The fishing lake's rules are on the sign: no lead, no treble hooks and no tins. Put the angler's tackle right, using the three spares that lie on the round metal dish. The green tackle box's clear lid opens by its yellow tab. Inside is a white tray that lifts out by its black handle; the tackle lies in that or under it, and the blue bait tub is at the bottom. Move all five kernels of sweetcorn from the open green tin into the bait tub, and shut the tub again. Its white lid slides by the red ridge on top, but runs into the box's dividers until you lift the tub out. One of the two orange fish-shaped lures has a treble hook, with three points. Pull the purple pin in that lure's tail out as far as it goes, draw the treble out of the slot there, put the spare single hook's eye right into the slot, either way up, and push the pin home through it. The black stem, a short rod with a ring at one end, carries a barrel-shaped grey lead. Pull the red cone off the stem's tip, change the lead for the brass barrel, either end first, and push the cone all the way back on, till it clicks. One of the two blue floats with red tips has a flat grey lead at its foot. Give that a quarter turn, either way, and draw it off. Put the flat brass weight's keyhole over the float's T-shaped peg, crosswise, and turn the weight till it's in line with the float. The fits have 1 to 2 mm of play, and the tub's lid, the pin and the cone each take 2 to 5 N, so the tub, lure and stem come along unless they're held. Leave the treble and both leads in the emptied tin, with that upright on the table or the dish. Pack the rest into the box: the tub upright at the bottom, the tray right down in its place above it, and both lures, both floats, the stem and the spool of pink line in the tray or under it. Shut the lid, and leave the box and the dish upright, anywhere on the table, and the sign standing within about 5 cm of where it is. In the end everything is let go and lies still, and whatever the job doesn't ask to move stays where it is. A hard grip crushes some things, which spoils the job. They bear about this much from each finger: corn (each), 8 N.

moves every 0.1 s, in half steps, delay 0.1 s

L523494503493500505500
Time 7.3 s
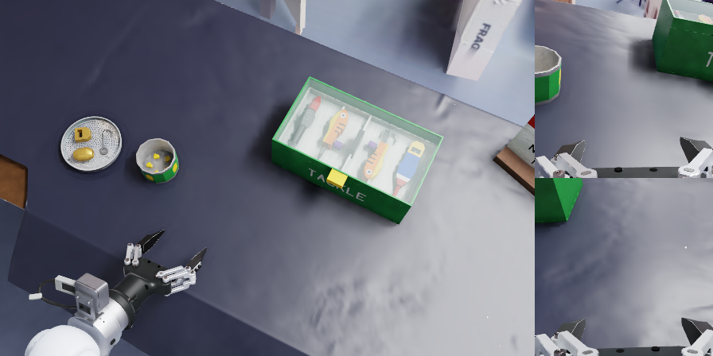C568 R568745264526563573591509460090e539690119 L469746322546552572589479458090e389702193

L545488505489502509500
L590466512486504513500e500562622
L611462516480506519500e447548747
L635450516501512517500
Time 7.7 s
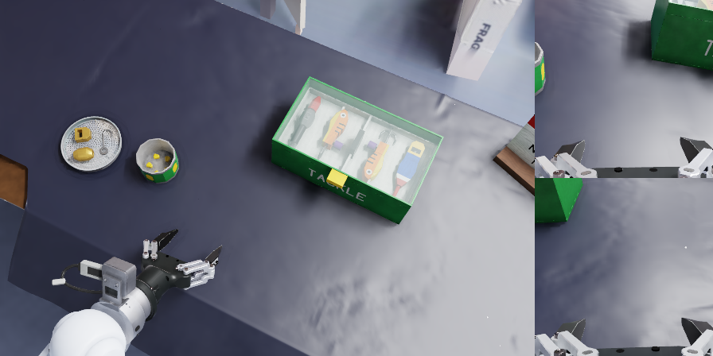C568 R568745264526563573591509460090e539690119 L483742325540563566590484460090e391710213

L640454516516512517500e536546687
L647460509528510503462e556538622
L637464511537508495462
L631474505535508491471
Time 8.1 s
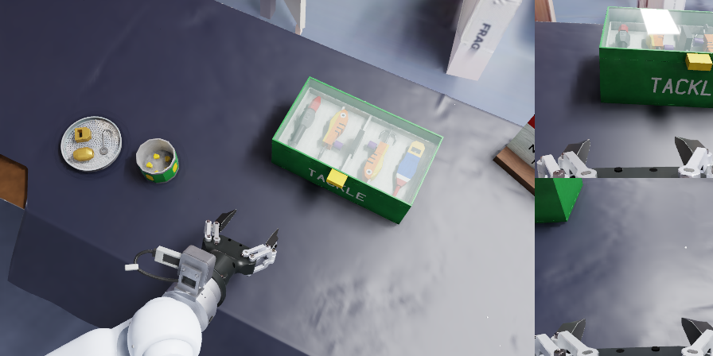C568 R568745264526563573591509460090e539690119 L510732329542548577589496454058e397718239

L624476506535506491490
L596484505528504495500e556518544
L574492501518504497500e542510538
L536494504510502498500
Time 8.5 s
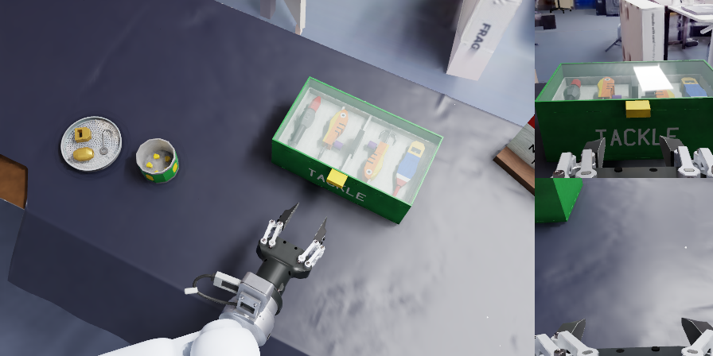C568 R568745264526563573591509460090e539690119 L527728330546532583588500452052e406721245

L515500500
hold
hold
hold
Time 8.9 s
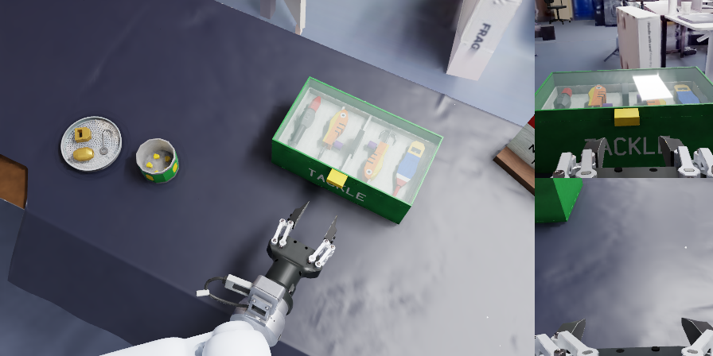C568 R568745264526563573591509460090e539690119 L528729330546531583588500452052e408722248

hold
L510506524
L520512546500498500500
L525516568
L531522572
L521518559
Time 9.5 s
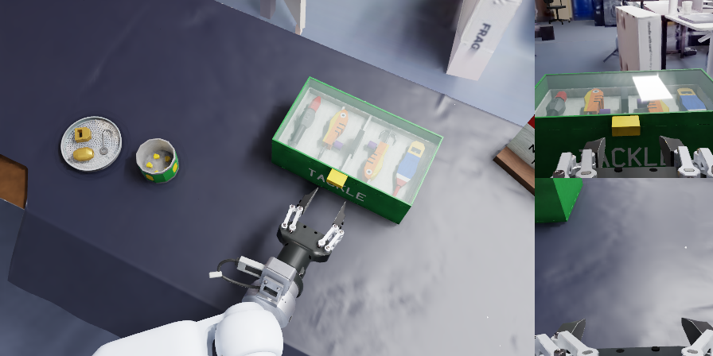C568 R568745264526563573591509460090e539690119 L534732341546531583588500452052e413722252

L512514538
L509506520
L504504514
L501500506500498500467e500496515
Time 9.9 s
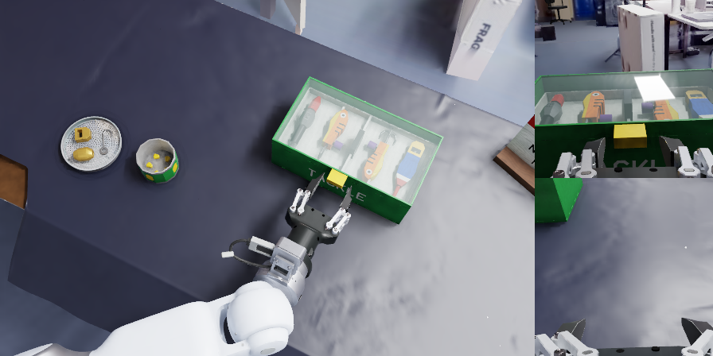C568 R568745264526563573591509460090e539690119 L536733346545531584588500452048e417722256

L499500503500498500467e497496514
L500500500501500502476
L500502500500500500490
L500502500500500500490
